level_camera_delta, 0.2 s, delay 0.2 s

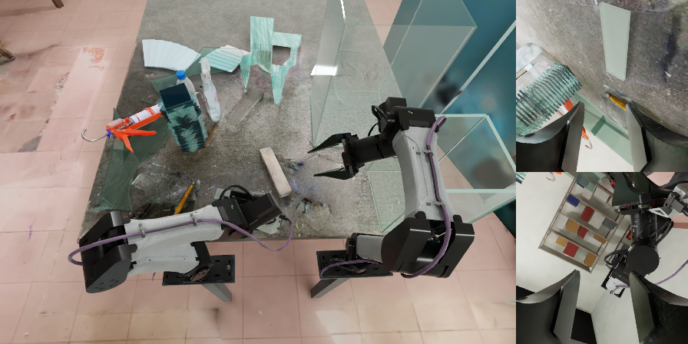R 132 579 361, -80 58 12, 24 49 -84, 53. L -87 772 344, -1 77 64, -25 62 -75, 44. Camera 868, -2 87 50, 100 2 0

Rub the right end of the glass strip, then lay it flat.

R500500500500500500501 L496487505504498503501
